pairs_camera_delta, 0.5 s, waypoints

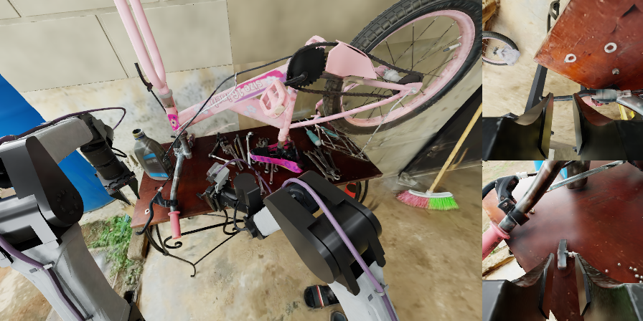R -120 114 625, -86 -22 45, 48 -64 60, 26. L -346 117 575, 2 72 69, 71 -49 50, 24. Camera 558, -7 -69 -72

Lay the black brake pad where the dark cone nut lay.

R: position x=+0 y=+6 z=+0 rotation rx=+1.8 ry=-0.2 rz=+0.2 grip=+1 | L: position x=+6 y=-7 z=+7 rotation rx=+2.1 ry=+2.1 rz=-1.4 grip=+1
